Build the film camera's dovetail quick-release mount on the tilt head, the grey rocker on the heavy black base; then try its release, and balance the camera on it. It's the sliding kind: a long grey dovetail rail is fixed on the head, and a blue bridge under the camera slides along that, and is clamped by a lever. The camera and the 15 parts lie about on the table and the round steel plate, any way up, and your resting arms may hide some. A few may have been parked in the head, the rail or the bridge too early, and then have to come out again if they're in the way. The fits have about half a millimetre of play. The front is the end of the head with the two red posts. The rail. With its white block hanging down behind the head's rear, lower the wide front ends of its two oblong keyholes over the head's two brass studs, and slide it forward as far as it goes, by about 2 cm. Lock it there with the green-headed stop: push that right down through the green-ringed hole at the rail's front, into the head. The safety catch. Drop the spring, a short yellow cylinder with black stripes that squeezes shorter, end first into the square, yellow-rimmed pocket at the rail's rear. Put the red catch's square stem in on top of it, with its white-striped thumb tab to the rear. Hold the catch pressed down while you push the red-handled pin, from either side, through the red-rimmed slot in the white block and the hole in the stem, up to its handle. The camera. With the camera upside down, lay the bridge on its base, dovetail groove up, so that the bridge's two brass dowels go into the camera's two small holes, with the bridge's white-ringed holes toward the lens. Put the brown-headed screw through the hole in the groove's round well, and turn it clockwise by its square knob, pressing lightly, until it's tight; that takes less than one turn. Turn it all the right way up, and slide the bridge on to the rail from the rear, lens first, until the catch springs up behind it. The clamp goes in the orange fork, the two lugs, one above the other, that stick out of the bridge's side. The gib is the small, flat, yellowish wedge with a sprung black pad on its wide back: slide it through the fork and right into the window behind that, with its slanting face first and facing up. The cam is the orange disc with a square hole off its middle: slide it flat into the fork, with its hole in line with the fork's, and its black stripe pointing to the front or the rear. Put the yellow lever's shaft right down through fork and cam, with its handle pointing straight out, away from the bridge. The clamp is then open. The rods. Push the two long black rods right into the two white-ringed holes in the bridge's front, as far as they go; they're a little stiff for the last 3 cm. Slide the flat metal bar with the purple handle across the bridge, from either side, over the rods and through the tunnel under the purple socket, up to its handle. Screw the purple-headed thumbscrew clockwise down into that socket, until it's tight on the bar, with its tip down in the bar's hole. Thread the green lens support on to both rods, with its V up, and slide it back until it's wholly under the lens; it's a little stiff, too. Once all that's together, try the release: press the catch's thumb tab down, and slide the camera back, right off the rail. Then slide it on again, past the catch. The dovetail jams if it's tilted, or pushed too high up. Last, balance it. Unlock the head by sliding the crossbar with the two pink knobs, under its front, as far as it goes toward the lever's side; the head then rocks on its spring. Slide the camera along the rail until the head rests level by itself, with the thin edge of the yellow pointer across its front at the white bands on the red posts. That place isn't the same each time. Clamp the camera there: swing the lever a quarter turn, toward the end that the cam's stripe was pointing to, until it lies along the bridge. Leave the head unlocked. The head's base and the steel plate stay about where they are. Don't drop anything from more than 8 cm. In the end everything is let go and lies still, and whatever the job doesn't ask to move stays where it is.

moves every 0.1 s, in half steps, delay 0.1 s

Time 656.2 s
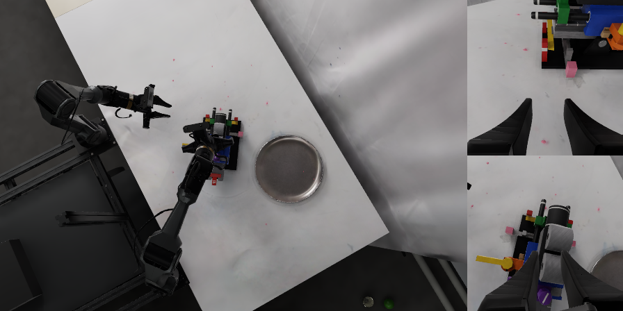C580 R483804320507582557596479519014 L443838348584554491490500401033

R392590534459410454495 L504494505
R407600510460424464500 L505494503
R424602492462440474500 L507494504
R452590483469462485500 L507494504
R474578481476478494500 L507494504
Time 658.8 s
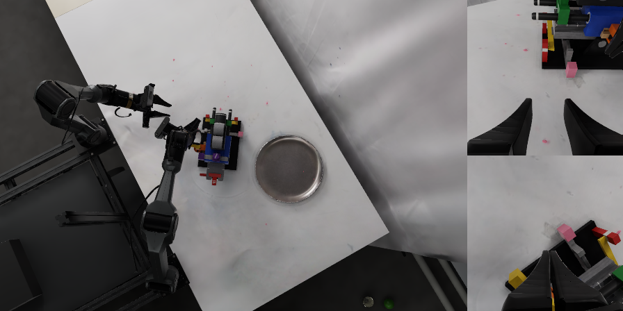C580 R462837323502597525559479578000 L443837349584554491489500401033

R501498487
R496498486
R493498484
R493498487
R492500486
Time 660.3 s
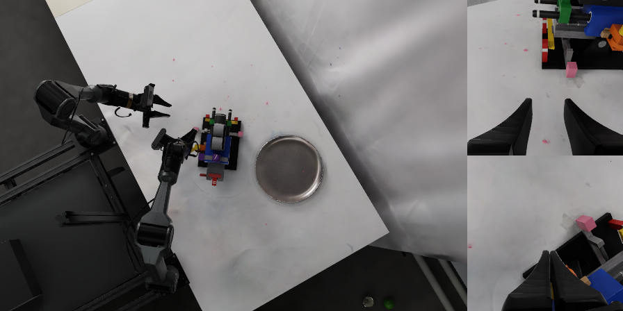C580 R459837314502596527557477579000 L443837349584554491489500401033

R509508480
R513508477
R516508475
R515508476
R518510476496504503500
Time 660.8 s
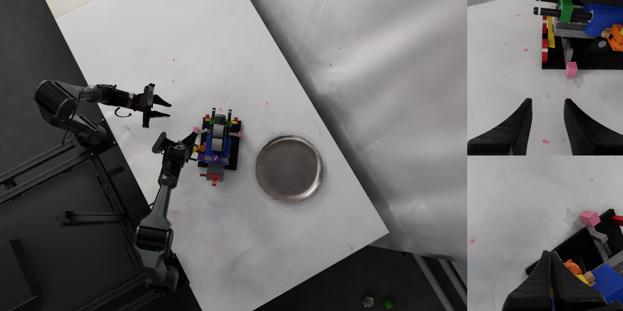C580 R460837311503596527557476579000 L443837349584554491489500401033

R521510475495504504500
R520510477495504504500
R520510477496504503500
R522510478
R522512478
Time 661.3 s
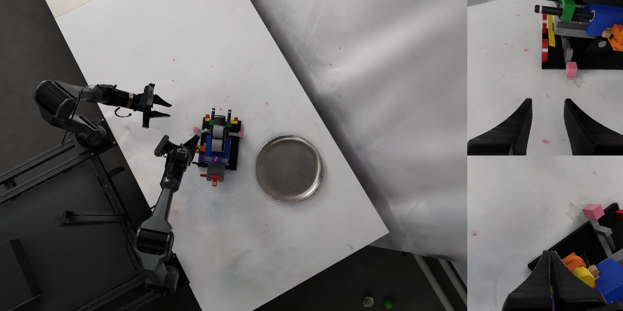C580 R462838309502596528557476579000 L443837349584554491489500401033

R523510479495504502500
R526510478495504502500
R530510475495504502500
R529510477495504502500
R527510481493506501500
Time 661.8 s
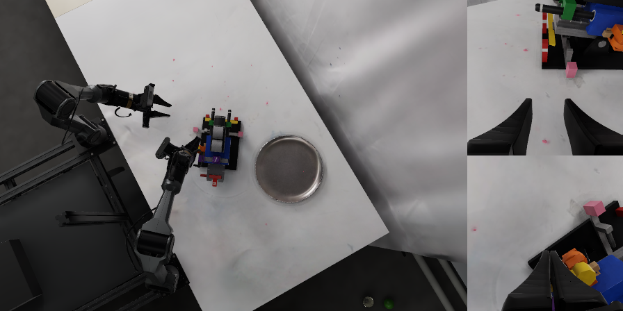C580 R463838308501596529556476579000 L443837349584554491489500401033

R523510483493506501500
R523510483493506501500
R523510483493506501500
R523510483493506501500
R523510483493506501500
R523510483493506501500
R523510483493506501500
R523510483493506501500
R523510483493506501500
R519510486495506502500
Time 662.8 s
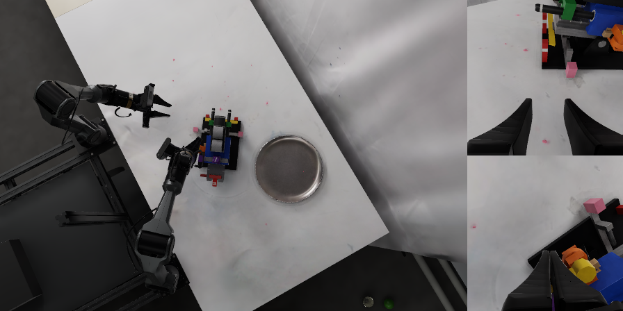C580 R464838307501596528556476579000 L443837349584554491489500401033

R515508490496504500500
R507508492
R506508494
R506508494
R506508494
R506508494
R506508494
R506508494
R499506497
R495506502
R489506503
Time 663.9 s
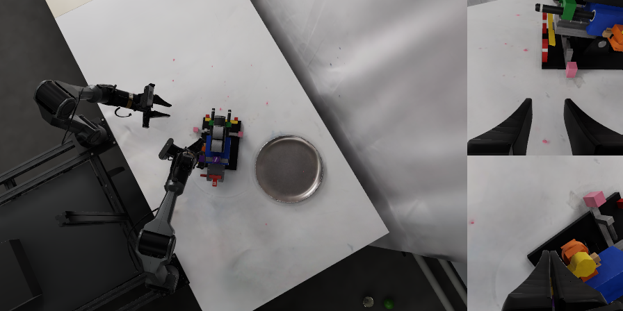C580 R465838306501596527558477578000 L443837349584554491489500401033

R484506507
R481506510
R481506510
R482504508
R483502509
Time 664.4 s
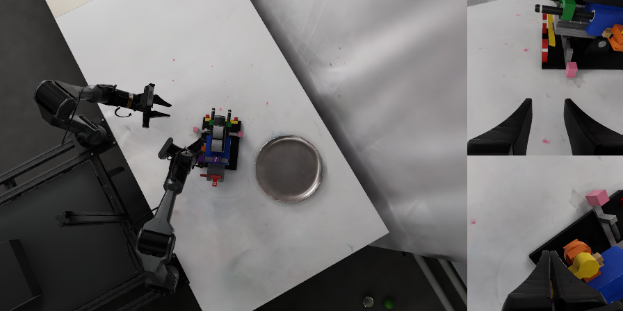C580 R465839306502597525558478578000 L443837349584554491489500401033

R483502509
R483502509
R483502509
R483502509
R483502509
R483502509
R483502509
R483502509
R486500508
R489498508
R492494507
R493494508
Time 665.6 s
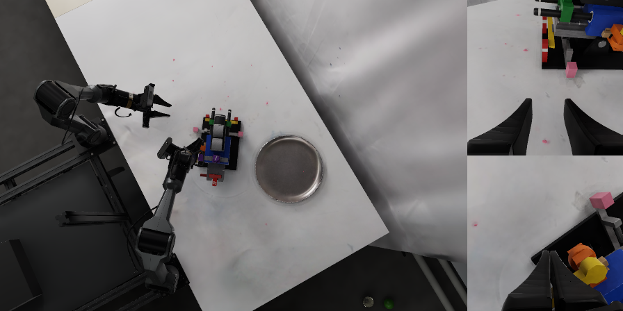C580 R464840306502597524558479579000 L443837349584554491489500401033

R494494506
R494494506
R493494505
R493494505
R494494506
R493494505
R493494505
R494494506
R494494506
R493494505
R479490509
R463488514
R460464510
R458438506
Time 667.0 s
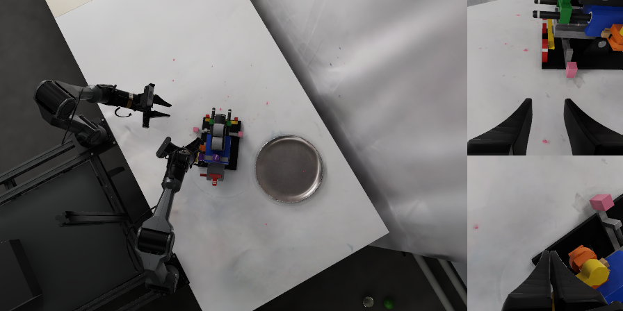C580 R462839307503597524558479578000 L443837349584554491489500401033

R477418501510504503500
R492406498514510503500
R526402482523528504500
R558404466527544506500
R584408439527560508500
